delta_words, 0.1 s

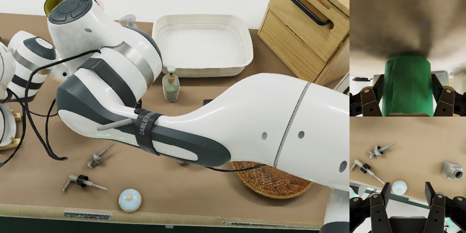R -115 630 348, 8 100 -1, 95 -7 31, 58. L -163 816 550, 81 55 -22, 27 -1 96, 70. Camera 851, 3 86 52, 100 -4 0

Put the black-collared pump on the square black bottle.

R left 5 up 3 near 8 tipnear 3 ccw 13 tipright 2 open 1 L left 15 down 3 away 45 tipnear 1 ccw 4 tipright 1 close 40
